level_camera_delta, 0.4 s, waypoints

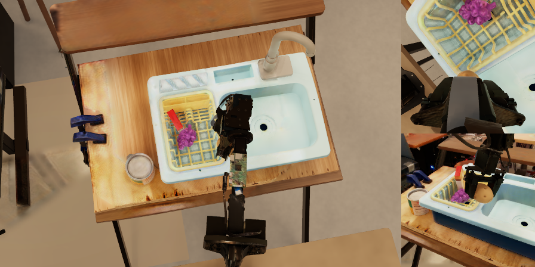R 60 1125 326, -11 96 -27, 46 29 84, 42. Camera 1253, 0 95 30, 100 0 0

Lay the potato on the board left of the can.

R329493469504504501458
